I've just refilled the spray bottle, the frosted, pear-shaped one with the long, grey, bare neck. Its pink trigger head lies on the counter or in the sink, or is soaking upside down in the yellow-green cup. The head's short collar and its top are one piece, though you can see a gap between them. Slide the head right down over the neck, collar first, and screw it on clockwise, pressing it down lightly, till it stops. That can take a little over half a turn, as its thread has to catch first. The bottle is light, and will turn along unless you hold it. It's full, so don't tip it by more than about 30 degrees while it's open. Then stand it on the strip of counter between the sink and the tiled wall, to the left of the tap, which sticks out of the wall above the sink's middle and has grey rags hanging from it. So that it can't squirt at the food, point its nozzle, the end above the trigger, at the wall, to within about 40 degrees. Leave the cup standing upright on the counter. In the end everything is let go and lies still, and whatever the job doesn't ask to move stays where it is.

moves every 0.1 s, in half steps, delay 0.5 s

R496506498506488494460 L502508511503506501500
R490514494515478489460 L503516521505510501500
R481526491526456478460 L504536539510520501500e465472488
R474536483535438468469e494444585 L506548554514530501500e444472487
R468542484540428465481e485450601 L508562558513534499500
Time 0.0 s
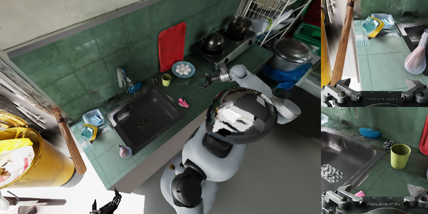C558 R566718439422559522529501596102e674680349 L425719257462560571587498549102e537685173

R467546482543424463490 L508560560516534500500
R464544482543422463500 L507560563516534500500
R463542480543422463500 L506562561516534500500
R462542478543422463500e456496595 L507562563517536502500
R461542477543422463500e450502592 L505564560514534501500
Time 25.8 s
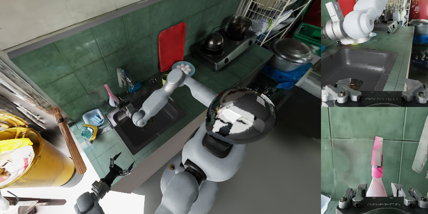C558 R414729410433522571573498569046e527667406 L449729306553526581584500446100e466665189

hold
hold
hold
hold
hold
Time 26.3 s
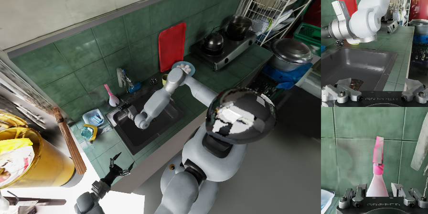C558 R417728407433523571572497569046e527666406 L449729306553526581584500446100e466665189

hold
hold
hold
hold
hold
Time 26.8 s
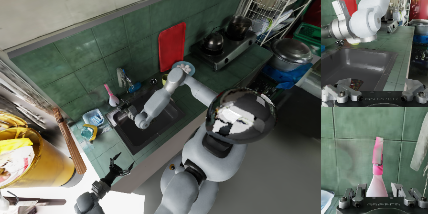C558 R417728407433522571572497569046e527666406 L449729306553526581584500446100e466665189

hold
hold
hold
hold
hold
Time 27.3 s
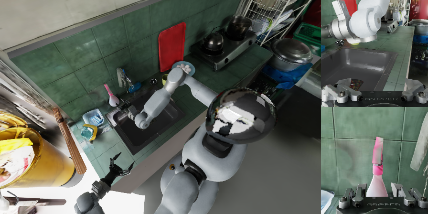C558 R417728407433522571572497569046e527666406 L449729306553526581584500446100e466665189

done
